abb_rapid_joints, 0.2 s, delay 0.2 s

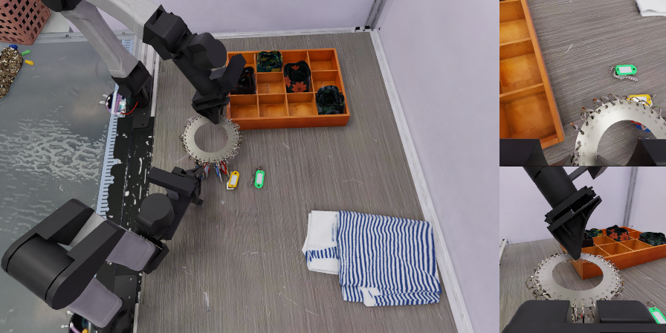R joints 55 98 14 79 -10 -1, 193 21 70, 42 90 -8, 91 -42 0, 1. L joints -28 70 48 -34 1 -10, 239 166 95, 48 -28 -83, -35 -93 11, 27. Camera 291 -361 832, 3 45 -89, 100 -7 0
T_ROB_R: MoveAbsJ [55.2,97.6,13.8,79.2,-9.9,-0.6], vmax, fine, tool0;
T_ROB_R: g_MoveTo 1.4;
T_ROB_L: MoveAbsJ [-28.0,69.6,47.8,-34.3,1.0,-9.9], vmax, fine, tool0;
T_ROB_L: g_MoveTo 26.6;

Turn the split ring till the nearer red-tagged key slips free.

T_ROB_R: MoveAbsJ [54.9,97.6,13.1,80.8,-10.2,-0.7], vmax, fine, tool0;
T_ROB_R: g_MoveTo 14.9;
T_ROB_L: MoveAbsJ [-28.1,69.5,48.1,-34.0,1.4,-10.2], vmax, fine, tool0;
T_ROB_L: g_MoveTo 0.0;
